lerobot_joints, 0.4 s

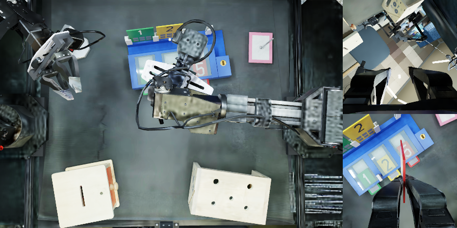R joints -5 24 -27 -26 104 106, 126 -46 221, 41 -25 -87, -43 -90 6, 3. L joints 62 -4 37 -69 105 -12, 76 209 262, -79 -60 -12, 40 -66 63, 28. Camera -1 1 853, 5 -2 -100, 0 -100 2
{"right_j1.pos": -5.4, "right_j2.pos": 23.8, "right_j3.pos": -26.8, "right_j4.pos": -26.4, "right_j5.pos": 104.3, "right_j6.pos": 106.0, "right_grip.pos": 4, "left_j1.pos": 61.9, "left_j2.pos": -3.7, "left_j3.pos": 37.1, "left_j4.pos": -69.5, "left_j5.pos": 104.8, "left_j6.pos": -12.3, "left_grip.pos": 44}

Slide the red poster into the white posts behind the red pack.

{"right_j1.pos": -15.6, "right_j2.pos": 21.3, "right_j3.pos": -25.5, "right_j4.pos": -17.7, "right_j5.pos": 101.5, "right_j6.pos": 115.1, "right_grip.pos": 0, "left_j1.pos": 61.9, "left_j2.pos": -3.7, "left_j3.pos": 37.1, "left_j4.pos": -69.5, "left_j5.pos": 104.8, "left_j6.pos": -12.3, "left_grip.pos": 45}
